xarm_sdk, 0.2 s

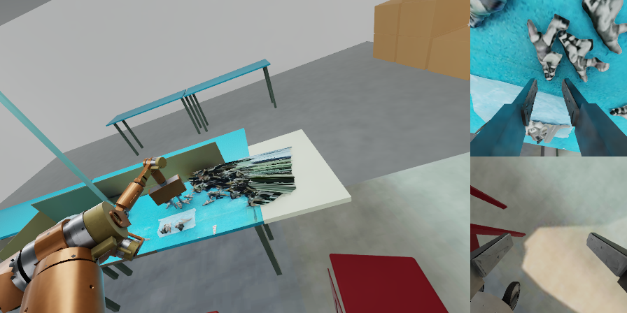R 575 -423 -230, 43 1 -90, 0 -100 -1, 84. L 504 903 36, 0 1 -100, 89 -45 -1, 26. Base. Head 43 41. Camera 286 28 698, 52 67 -54, 60 -73 -33
right.set_servo_cartesian([574.8, -422.8, -230.1, -179.1, -25.7, -0.3])
right.set_gripper_position(847)
left.set_servo_cartesian([503.9, 903.4, 36.0, -179.7, -0.3, 63.0])
left.set_gripper_position(260)
base.move(0.0, 0.0, 0.0)
head.move(43.0, 41.3)

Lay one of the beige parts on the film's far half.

right.set_servo_cartesian([575.0, -422.6, -230.1, -179.1, -25.7, -0.2])
left.set_servo_cartesian([503.9, 903.7, 22.4, -179.7, -0.3, 63.3])
left.set_gripper_position(249)
base.move(-0.1, -0.1, 0.0)
head.move(42.9, 41.3)
